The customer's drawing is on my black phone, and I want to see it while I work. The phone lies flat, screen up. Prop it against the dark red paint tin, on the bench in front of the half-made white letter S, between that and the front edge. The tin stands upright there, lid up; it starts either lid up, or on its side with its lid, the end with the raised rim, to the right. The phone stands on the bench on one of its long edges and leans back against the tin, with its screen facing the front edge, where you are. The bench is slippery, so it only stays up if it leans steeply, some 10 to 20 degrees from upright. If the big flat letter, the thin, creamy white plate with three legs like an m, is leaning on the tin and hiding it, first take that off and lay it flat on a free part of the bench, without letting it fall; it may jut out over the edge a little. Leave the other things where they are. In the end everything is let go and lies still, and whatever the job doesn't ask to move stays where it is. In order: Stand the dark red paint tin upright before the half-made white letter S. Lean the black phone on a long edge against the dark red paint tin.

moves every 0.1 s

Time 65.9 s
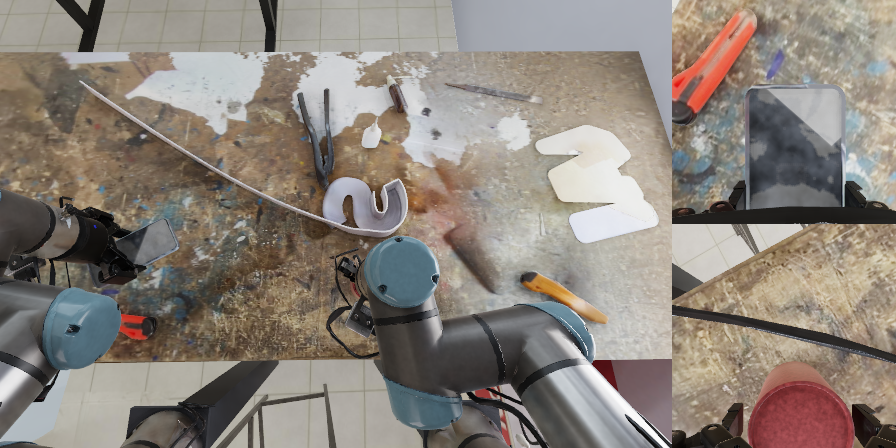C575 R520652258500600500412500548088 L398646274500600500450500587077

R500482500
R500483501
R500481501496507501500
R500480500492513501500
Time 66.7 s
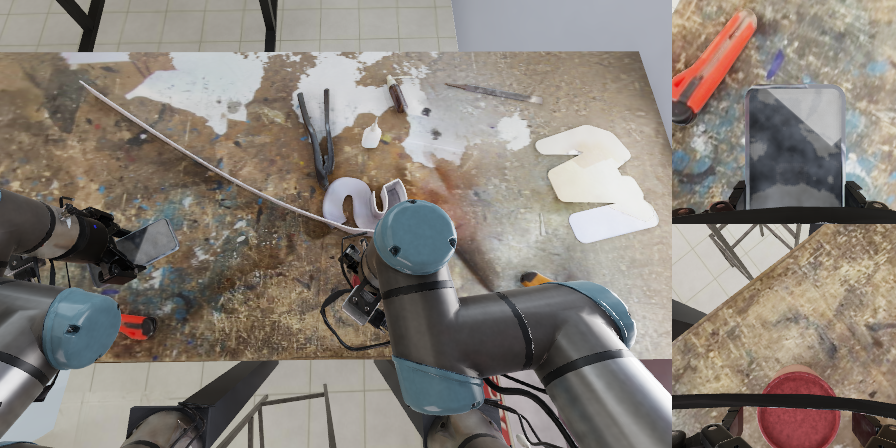C575 R520643258497599488423505563088 L398646274500600500450500587077

R499476500485526502500
R500476500485526502500
R500482500488520501500
R500487500492513501500
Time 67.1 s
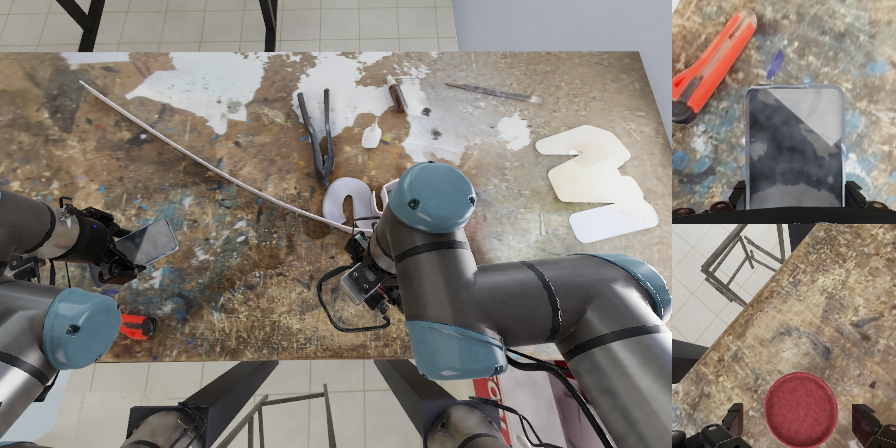C575 R520638258493597478437513577088 L398646274500600500450500587077

R500493500495508500500
R500496501498504500500
hold
hold
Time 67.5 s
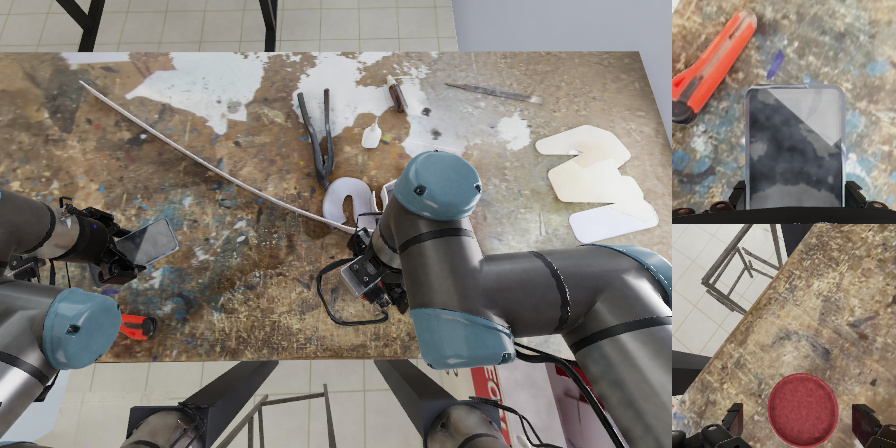C575 R520636258491597475441515579088 L398646274500600500450500587077

hold
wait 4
R502499499498502500500
R506496496495510501500
R511490491489521502500
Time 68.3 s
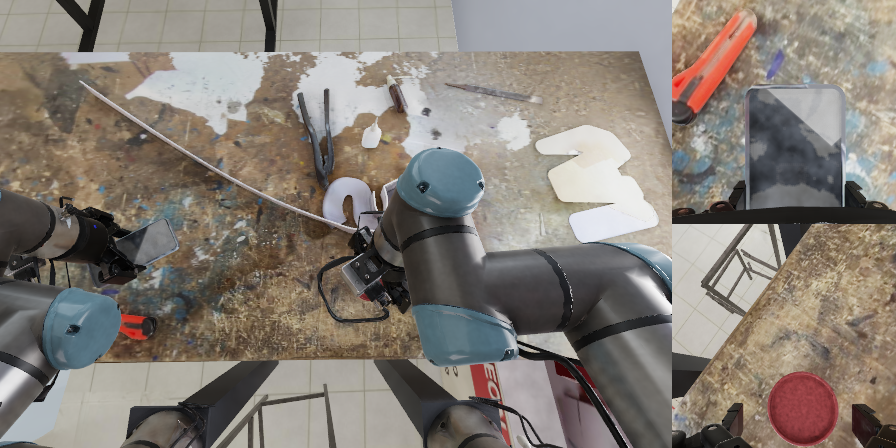C575 R520636258490596474443516581088 L398646274500600500450500587077

R516481486482534503500
R520471482476546504500
R522461480470556504500
R521453480465562505500
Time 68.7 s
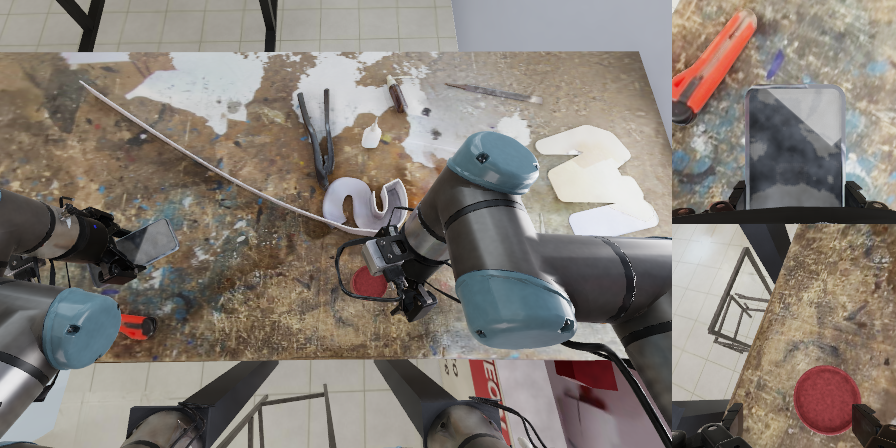C575 R525630254477590463473531591088 L398646274500600500450500587077

R518446482462565505500
R515442486461564506500
R512442491463559506500
R509447495467550505500
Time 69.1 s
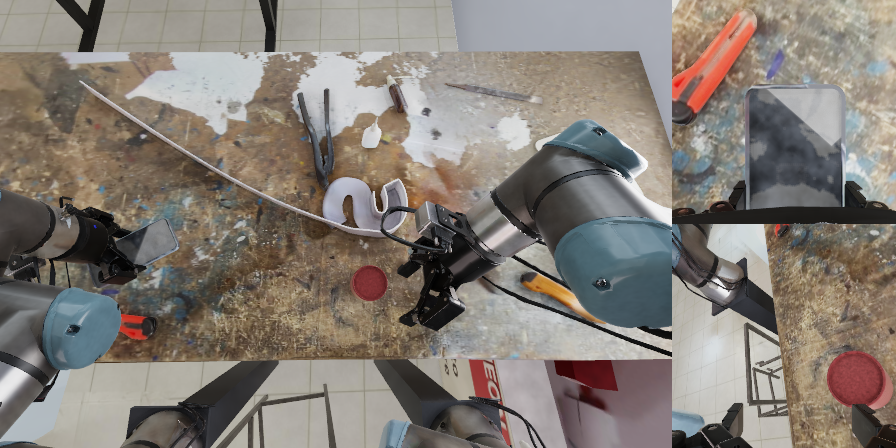C575 R529617250451575456517558580088 L398646274500600500450500587077

R507458498475538504500
R504472499483525503500
R502483499490514502500
R501491499495507501500
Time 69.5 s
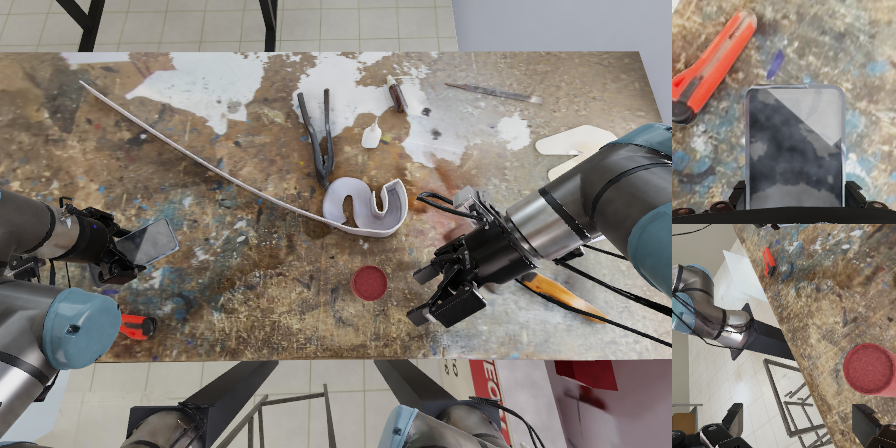C575 R530609250438566458533571562088 L398646274500600500450500587077

R500495499498503500500
R500497500
hold
hold
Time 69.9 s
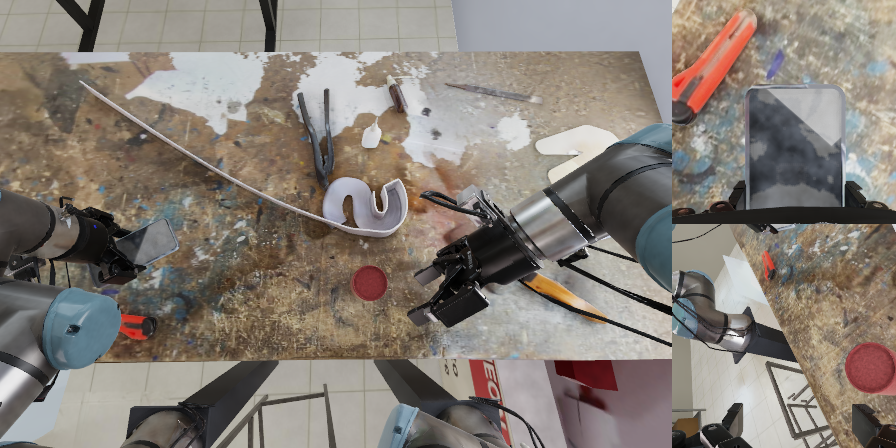C575 R530609250437565458534572561088 L398646274500600500450500587077

L502499501
L509499503501503502490
L520498506503506503490
L534497510505511505490
L549497512508516507490
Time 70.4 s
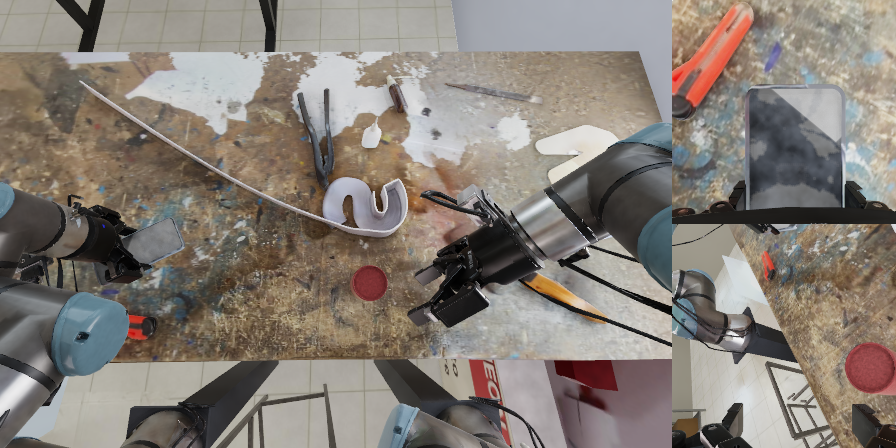C575 R530608250437566458534572561088 L402646276497600502454497589077

L563495514511520509490
L578493514514524510490
L591490512517527510490
L602488507519530509490
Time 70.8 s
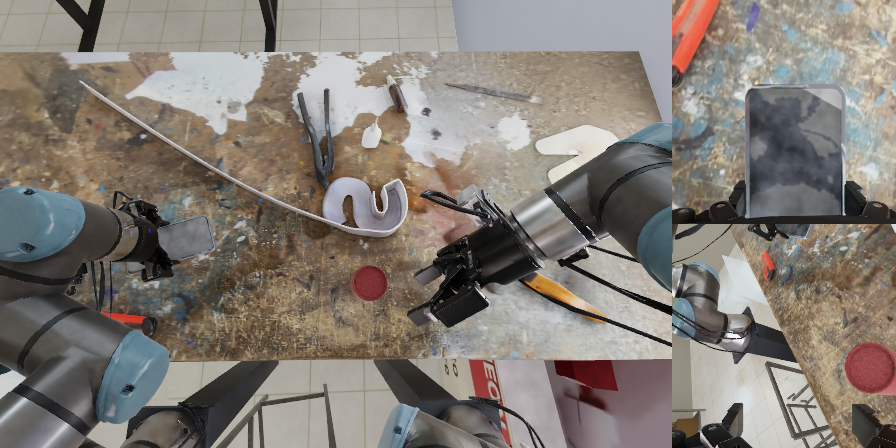C575 R530608250437566458534572561088 L420644279491599513473484595077

L612485501522532507490
L619482493523533505490
L624479484525534503490
L626477474525534500490
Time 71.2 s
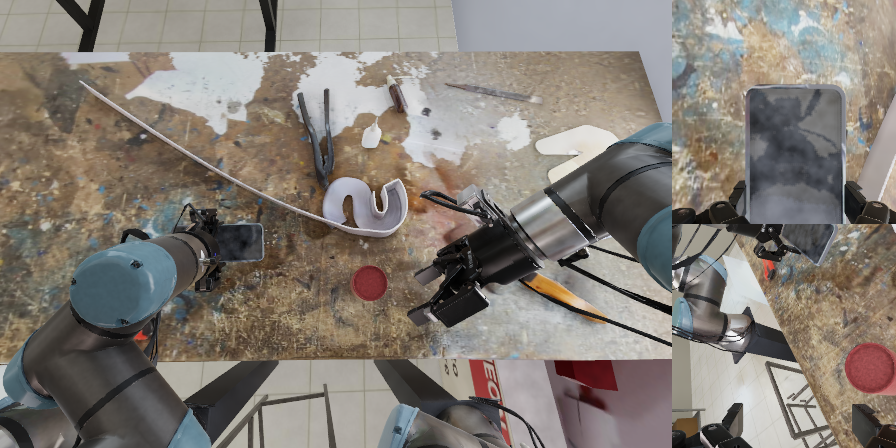C575 R530608250437566458534571561088 L447641279492594534500466594077

L596482476519526499490
L594480469519525496490
L592479462518525494490
L595477453518526492490
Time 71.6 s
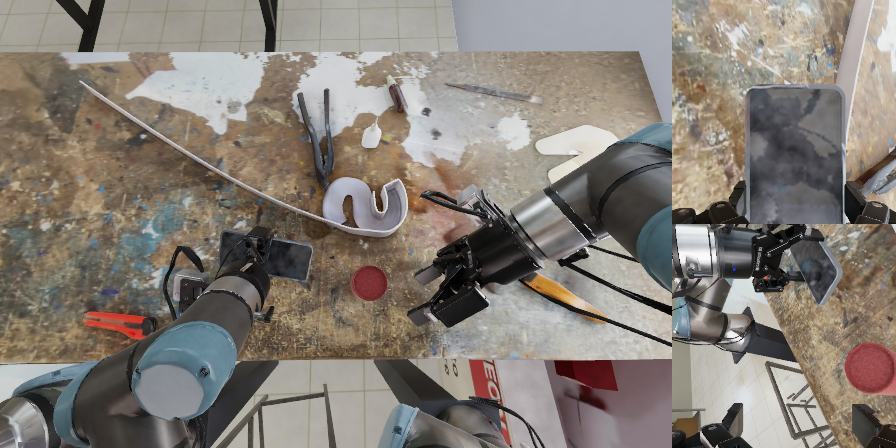C575 R530608250437566458534572561088 L471636272504587550519451585077

L594475446518526491490
L588476442517525490490
L578477443515523489490
L565480447512520490490
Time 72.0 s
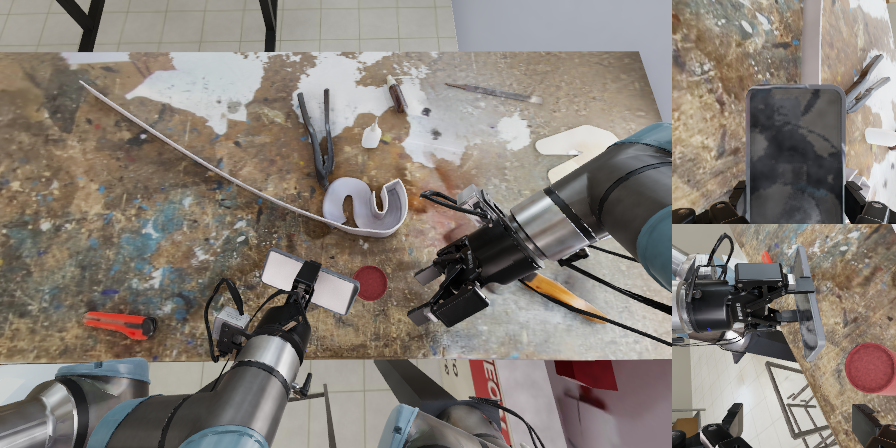C575 R530608250437566458534572561088 L493630259521578559532438571077

L551483455509516491490
L536487466506512493490
L523492477504507495490
L513495487502504497490
